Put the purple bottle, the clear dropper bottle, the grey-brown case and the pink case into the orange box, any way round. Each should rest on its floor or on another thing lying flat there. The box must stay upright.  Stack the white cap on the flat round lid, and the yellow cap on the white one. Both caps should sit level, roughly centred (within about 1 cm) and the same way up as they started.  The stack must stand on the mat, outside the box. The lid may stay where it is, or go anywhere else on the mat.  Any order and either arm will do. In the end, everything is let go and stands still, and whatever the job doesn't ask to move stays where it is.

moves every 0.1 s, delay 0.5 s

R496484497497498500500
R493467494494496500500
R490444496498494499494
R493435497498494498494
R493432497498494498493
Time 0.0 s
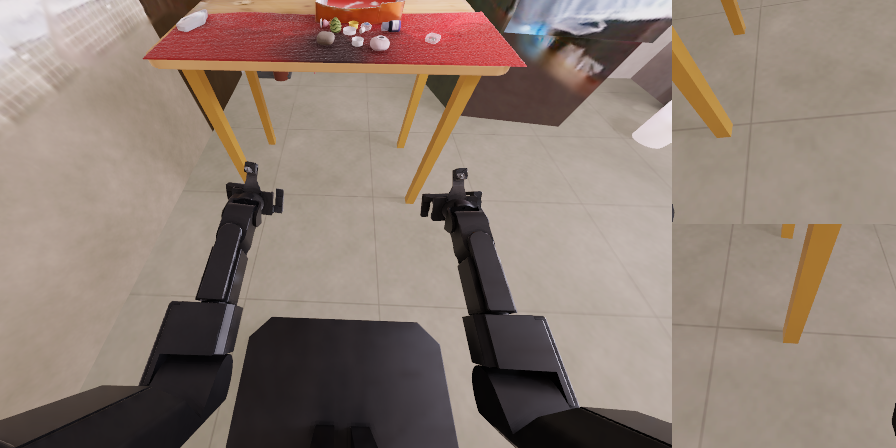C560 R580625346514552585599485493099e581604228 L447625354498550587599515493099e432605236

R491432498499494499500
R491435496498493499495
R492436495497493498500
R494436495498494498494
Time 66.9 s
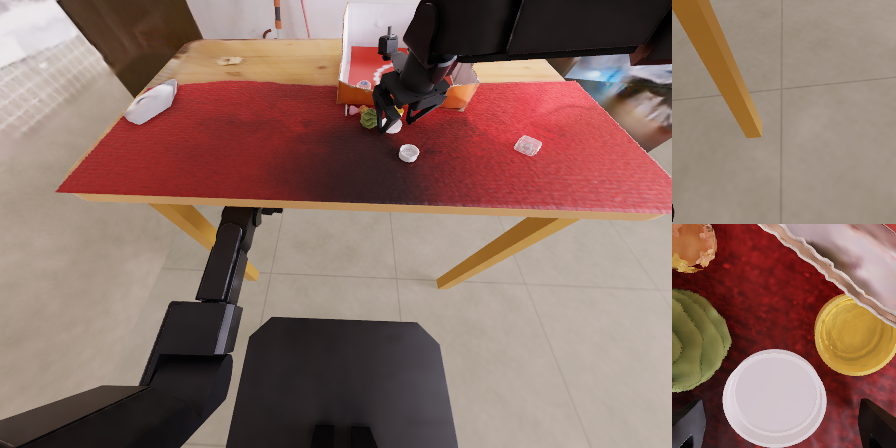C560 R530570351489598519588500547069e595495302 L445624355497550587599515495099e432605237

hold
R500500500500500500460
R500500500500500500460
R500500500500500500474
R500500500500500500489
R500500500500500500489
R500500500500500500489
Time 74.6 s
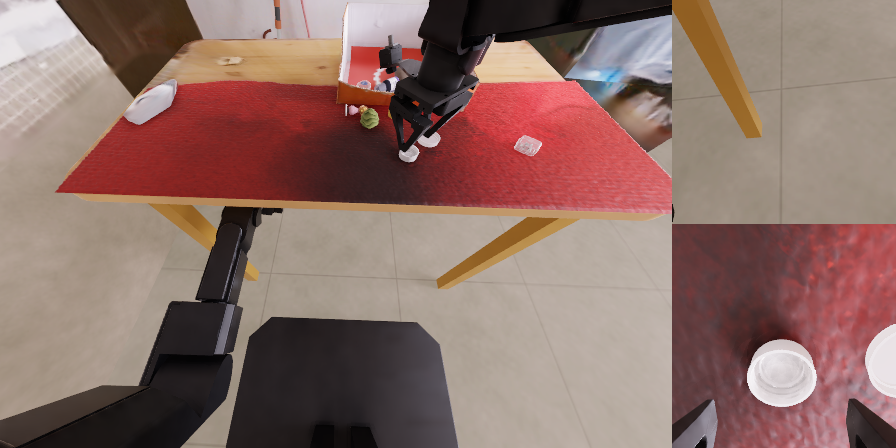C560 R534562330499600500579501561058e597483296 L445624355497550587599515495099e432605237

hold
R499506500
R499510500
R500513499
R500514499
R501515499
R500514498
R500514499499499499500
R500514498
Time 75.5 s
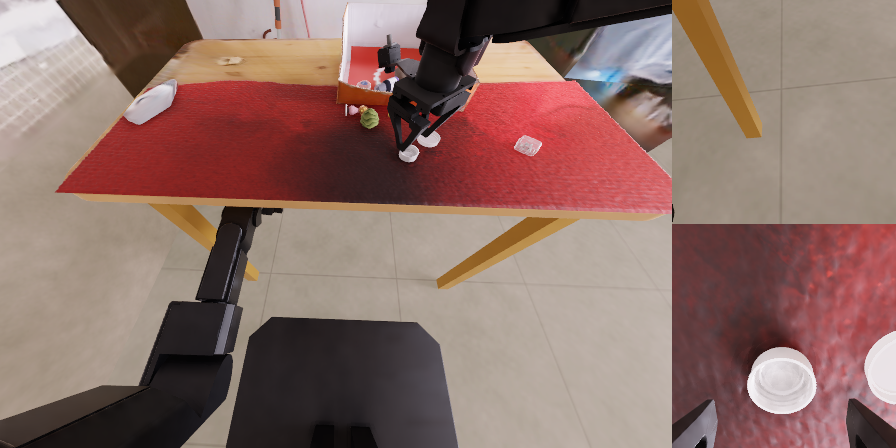C560 R534563330499600501579500561058e597483296 L445624355497550587599515495099e432605237

R500511498
R500508498
R500506499
R500506498
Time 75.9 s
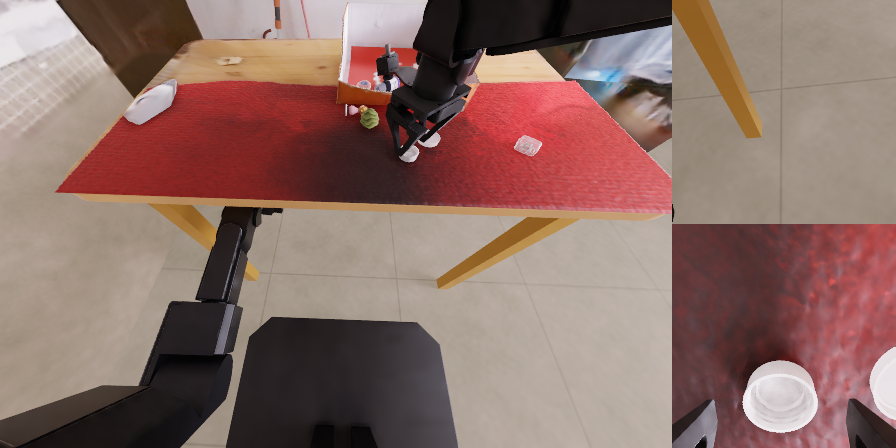C560 R534566331499600501579500561058e596485297 L445624355497550587599515495099e432605237

R501506498
R500506498
R500505498
R500502499
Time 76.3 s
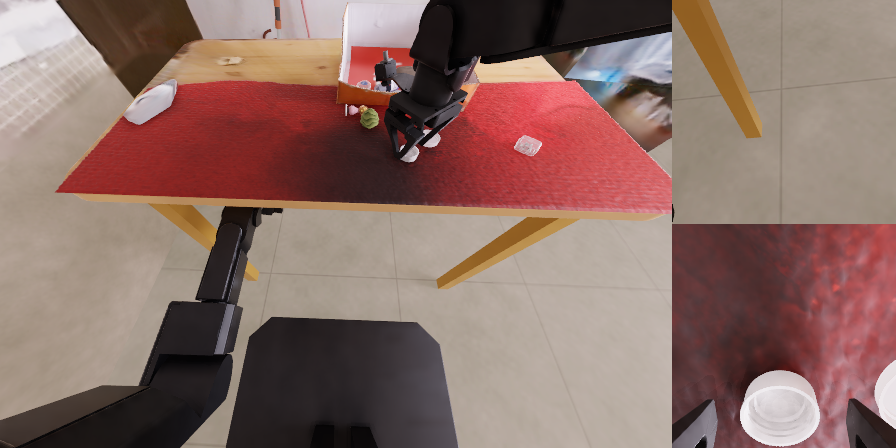C560 R534568331500600501579500561058e596486298 L445624355497550587599515495099e432605237

hold
hold
R500500500499500500462
R500501500499500500462
R500500501500501500476
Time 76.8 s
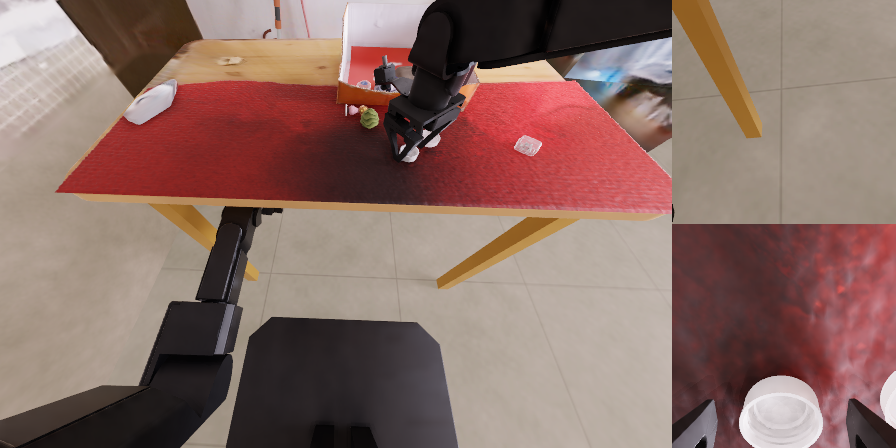C560 R534569330500600500579500562058e595486298 L445624355497550587599515495099e432605237

R500500500500500500489
R499500499500500500489
R500500499500500500489
R502484501
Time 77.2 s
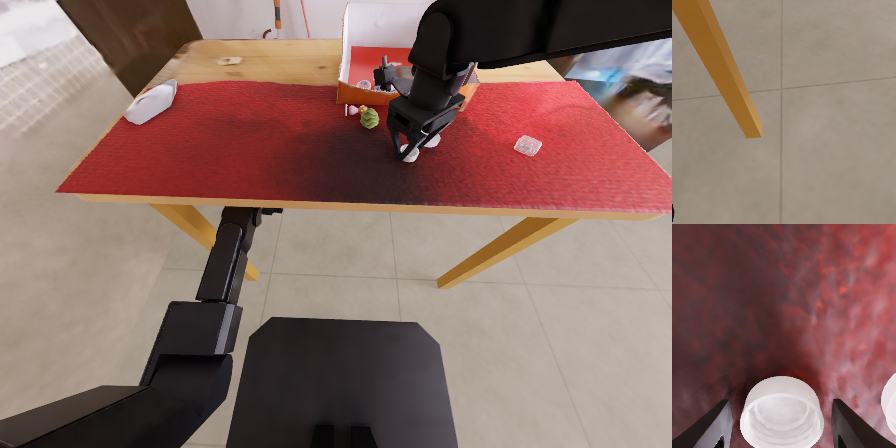C560 R534569330500600500579500562039e595486298 L445624355497550587599515495099e432605237

R504468504
R512468517
R520474529504502502490
R521488522502504501490
R522495520502505501490
R520499518
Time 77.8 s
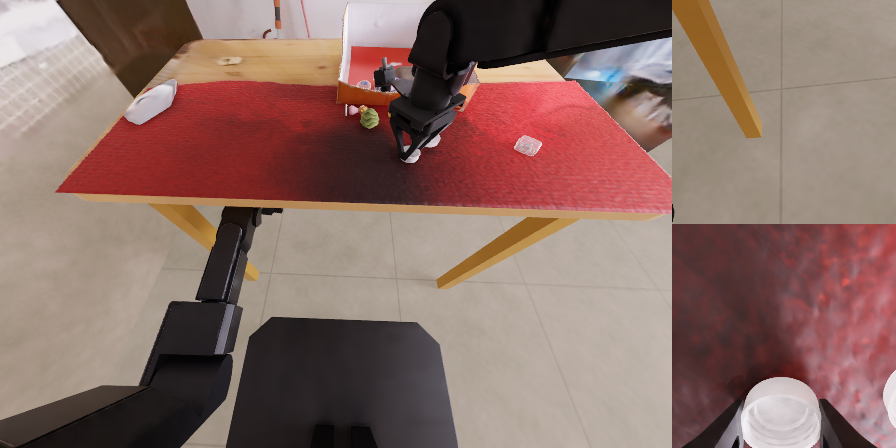C560 R534568329501600497578501563033e596486298 L445624355497550587599515495099e432605237

R523500519501504500490
R519500514501504500490
R513506507501503500490
R511510504
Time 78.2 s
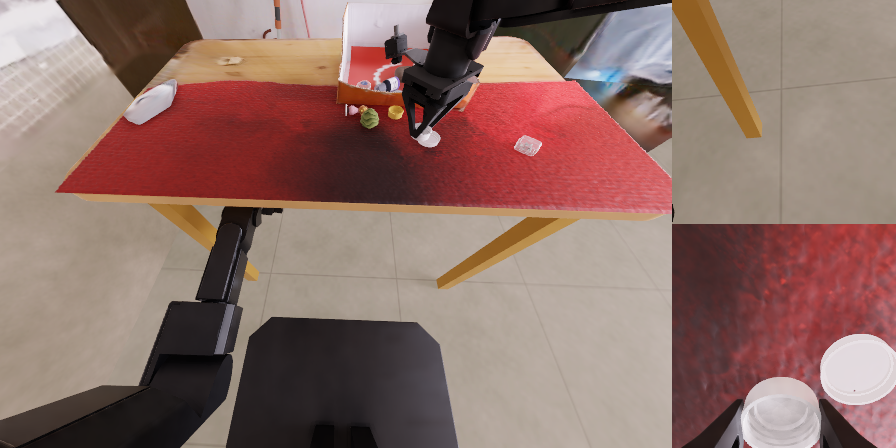C560 R538561335500600499577501564033e598483295 L445624356497550587599515495099e432605237

R511512502
R511510503
R510508504
R510507504
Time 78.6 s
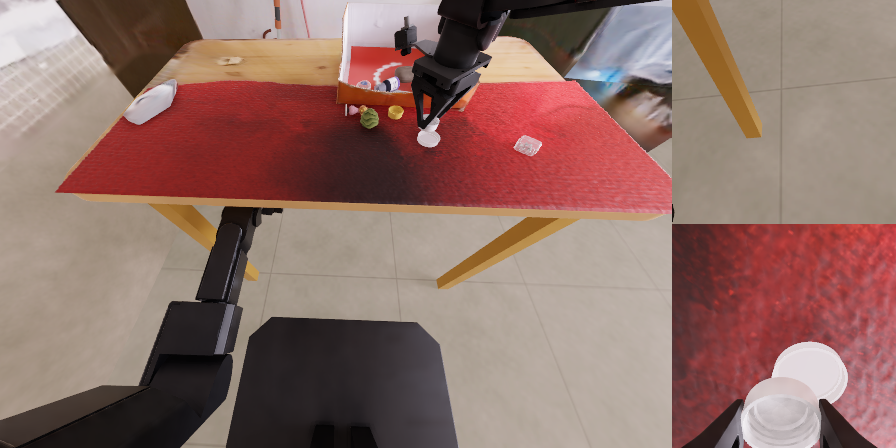C560 R542561340500600500577500563033e599484295 L445624355497550587599515495099e432605237

R510508504
R510506503
R510504502
R509501502
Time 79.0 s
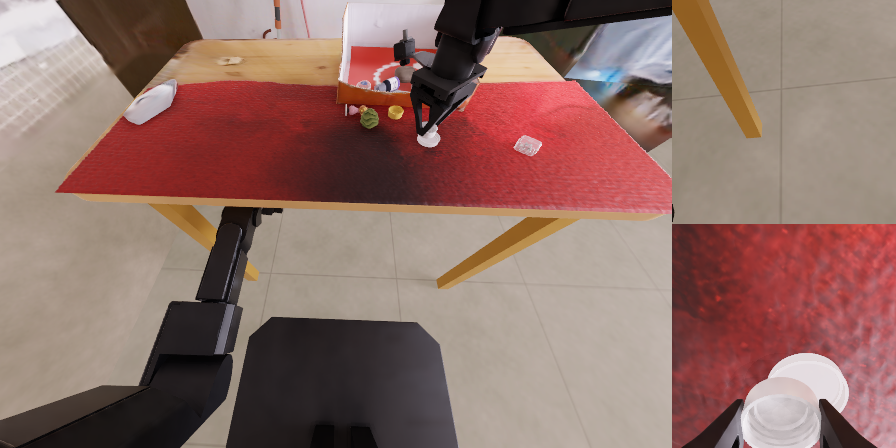C560 R542565341500600500577500564033e599485296 L445624355497550587599515495099e432605237

R509501502
R509501502
R509501502
R507501502
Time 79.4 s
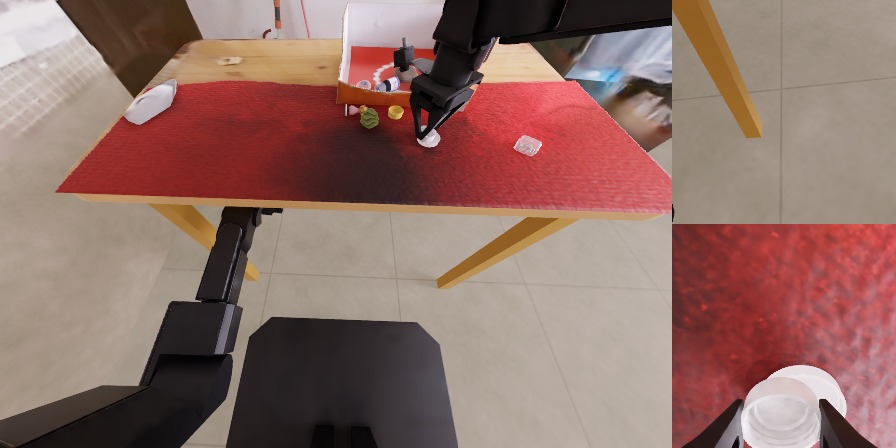C560 R543567341500600500577500563033e599487296 L445624355497550587599515495099e432605237

R504501501
R503501500
R503501500
R502501500
hold
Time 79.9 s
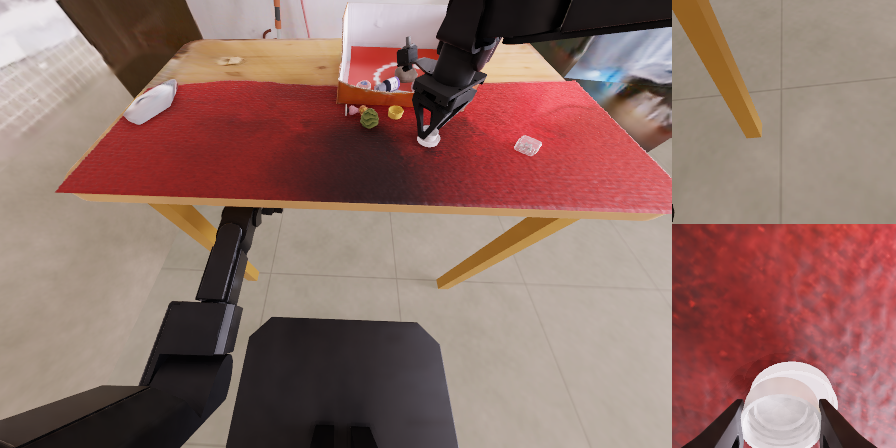C560 R544567341500600500578500563033e600487296 L445624355497550587599515495099e432605237

hold
R502501500500500500526
R501501500500500500526
R500500500500500500518
R497498500
R497498500
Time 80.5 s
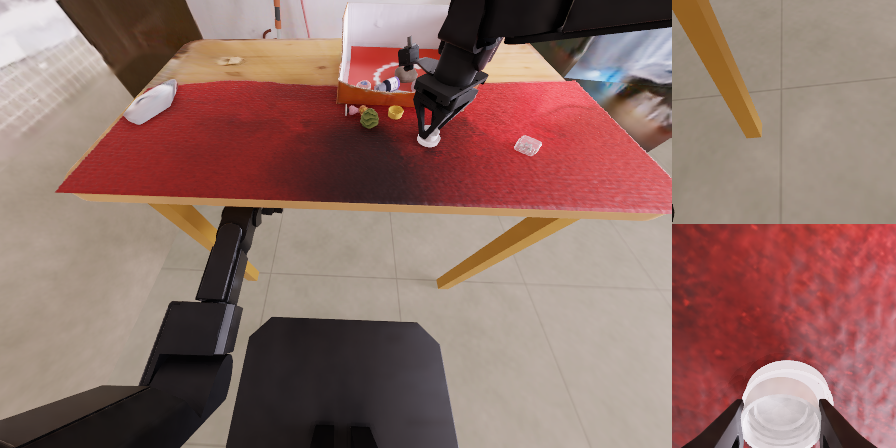C560 R545567342500600500578500562033e600487296 L445624355497550587599515495099e432605237

R497498500
R497498500
R497494500
R497489500
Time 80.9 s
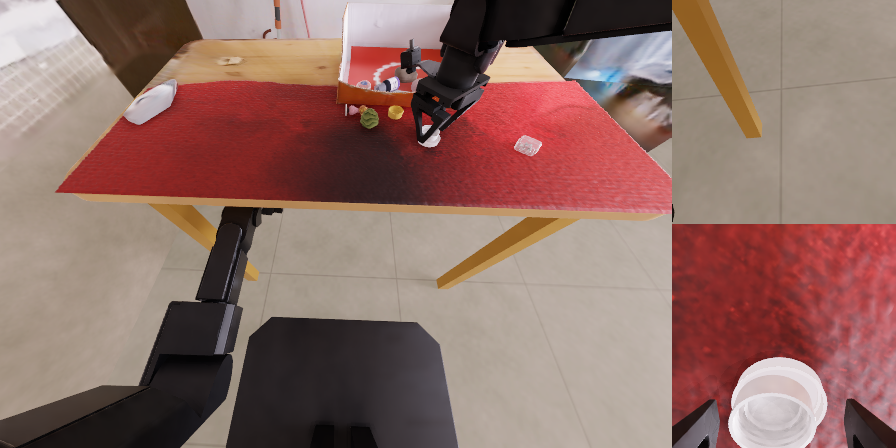C560 R546568341500600500579500562056e601487296 L445624355497550587599515495099e432605237

R496480501502501501500
R495472501504503502500
R492472505509506505500
R491479505512509506500
R490487504512510506500
R486489505512510507500
R484492506512509507496
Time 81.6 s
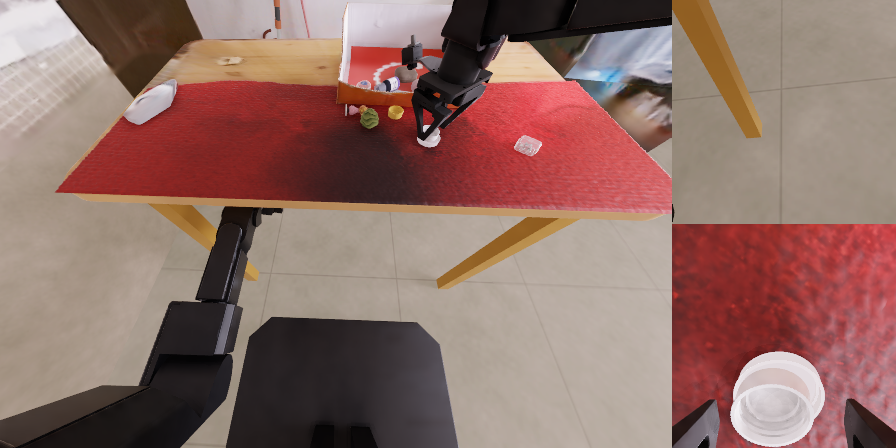C560 R546565342500600501580499560056e601486295 L445624355497550587599515495099e432605237

R484496506512509506500
R483502504511509506500
R480505503510508506500e496521511
R477507502510507506500e493525514
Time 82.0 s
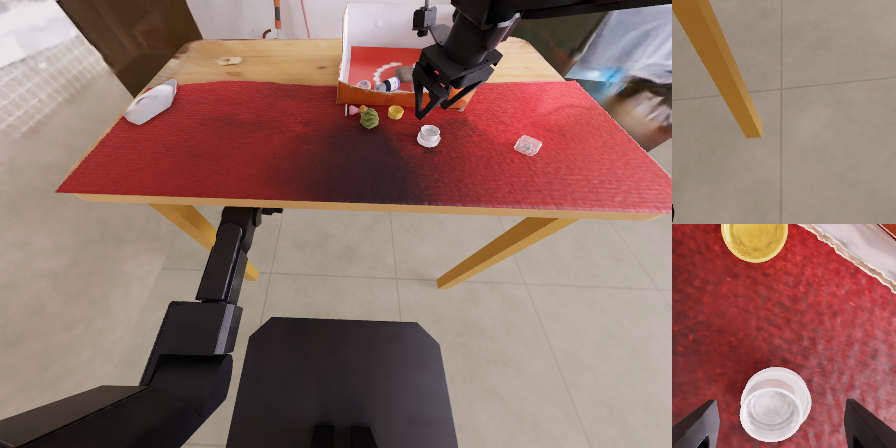C560 R543558347495598519589496546056e602484293 L445624355497550587599515495099e432605237

R475507503510505506500
R480506498505502504500
R484506497502500503500
R487506497502500502500
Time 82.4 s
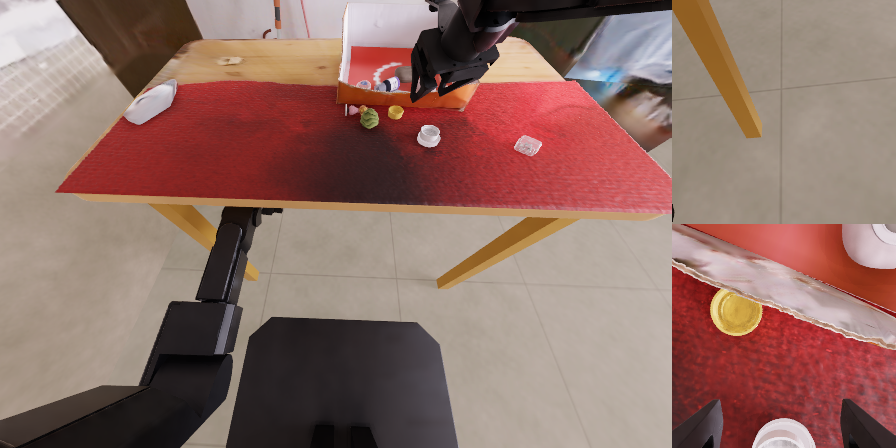C560 R541555353494591540596495526053e603487294 L445624355497550587599515495099e432605237

R488509497
R486509496501498501500
R488507498
R488508498501499501500
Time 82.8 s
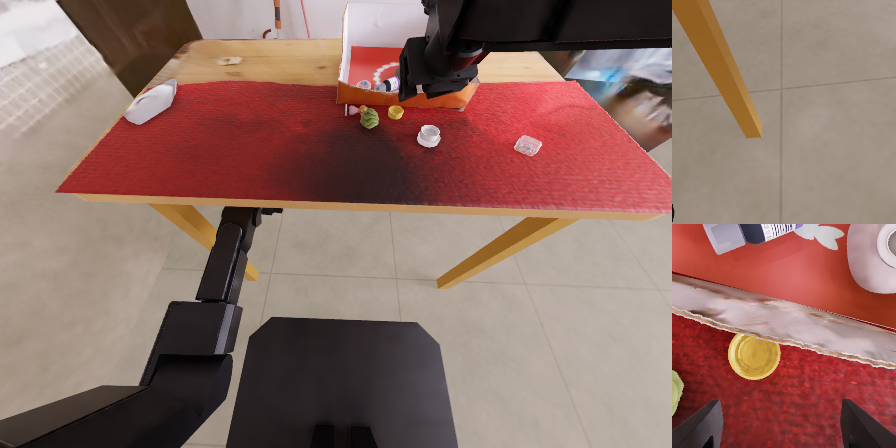C560 R537557357493585552599498515053e601495298 L445624355497550587599515495099e432605237

R489505499
R489503497
R492500498
R492499498
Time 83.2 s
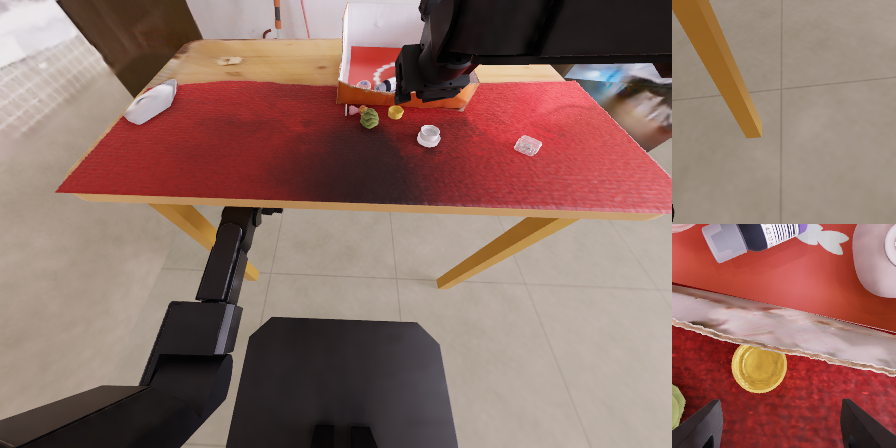C560 R536560357493583555599499513053e600498299 L445624355497550587599515495099e432605237

R492499498
R492499497
R494500498
R497500499
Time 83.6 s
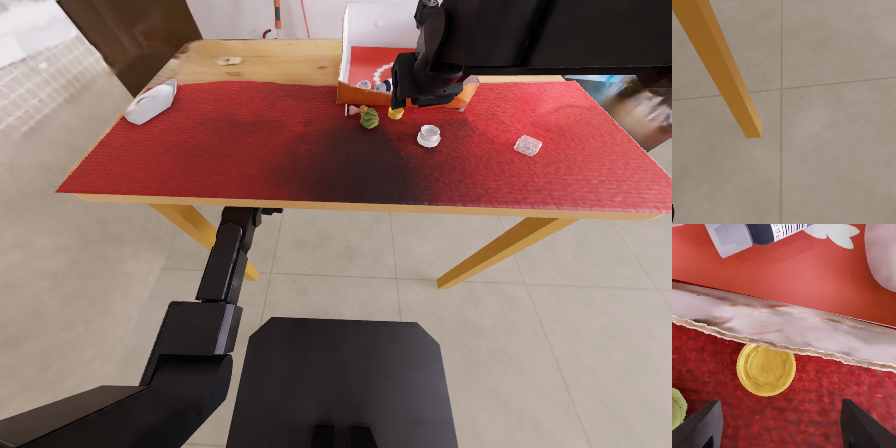C560 R535562357493583556599500512053e600500300 L445624355497550587599515495099e432605237

R498501499
R498501499
hold
hold
hold
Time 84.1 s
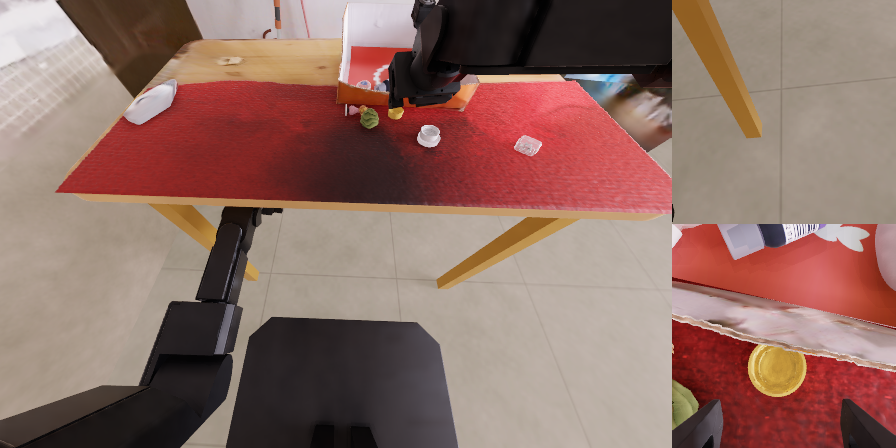C560 R533562357493583556599500513053e599500301 L445624355497550587599515495099e432605237

hold
R499505502
R498509505
R499509505
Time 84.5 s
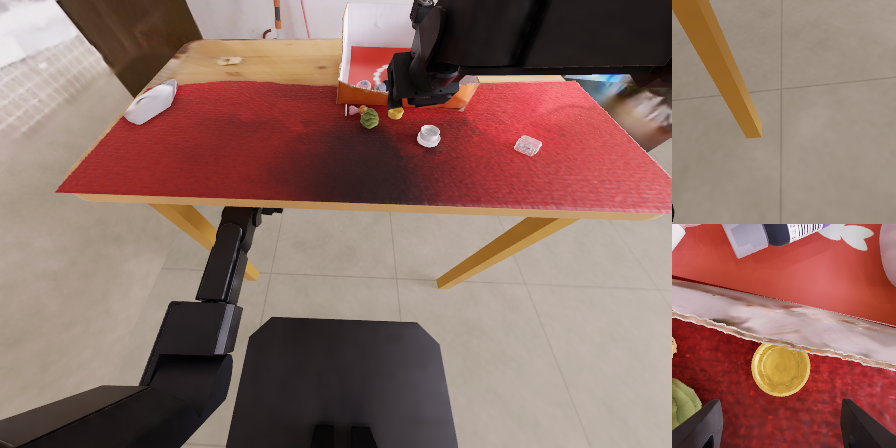C560 R533562357492583556599500514053e599500301 L445624355497550587599515495099e432605237

R502508508
R504507509
R504508508
R503508507
R503508508
R504508507
